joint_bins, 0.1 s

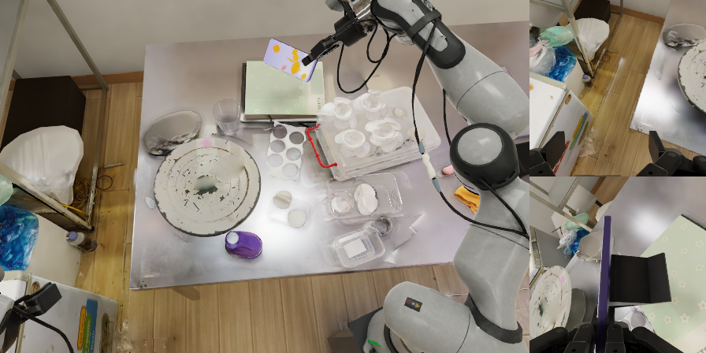R joints 128 -67 -116 -59 -6 101 -33, 752 -385 248, 13 75 -65, 42 -63 -65, 10. L joints 4 -64 8 -158 3 123 7, 349 374 415, 49 -1 -87, 2 -100 2, 90. Camera 122 17 1100, 37 -16 -92, -39 -92 0

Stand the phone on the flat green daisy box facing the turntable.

134 123 127 140 127 123 126 1 128 128 128 128 128 128 128 255
